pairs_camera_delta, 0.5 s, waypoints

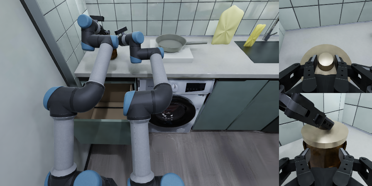R -202 -388 1070, -69 -15 71, 65 -57 51, 60. L -263 -449 1068, 18 -14 97, 98 15 -16, 37. Camera 1496, -2 -68 -73

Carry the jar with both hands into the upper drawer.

R: position x=-5 y=-1 z=+5 rotation rx=-0.3 ry=-0.1 rz=+0.0 grip=-1 | L: grip=-37
